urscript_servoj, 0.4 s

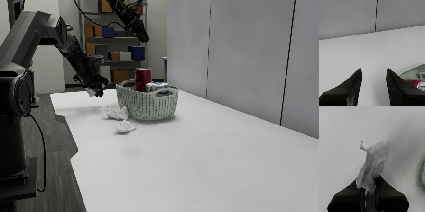R joints 73 153 -133 -26 48 46, 252 270 52, 45 40 -80, 64 -77 -2, 9. L joints -3 91 -76 -3 41 8, 437 284 248, 61 -8 -79, -13 -99 0, 40. Camera 81 -800 255, 35 91 -23, 93 -36 0
servoj([1.2685, 2.6735, -2.3299, -0.4623, 0.8292, 0.8094]) # right
rq_move(231) # right
servoj([-0.0557, 1.5806, -1.3319, -0.0562, 0.7103, 0.1417]) # left
rq_move(152) # left

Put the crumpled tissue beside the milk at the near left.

servoj([1.2705, 2.7601, -2.3675, -0.4758, 0.8196, 0.8214]) # right
rq_move(255) # right
rq_move(154) # left
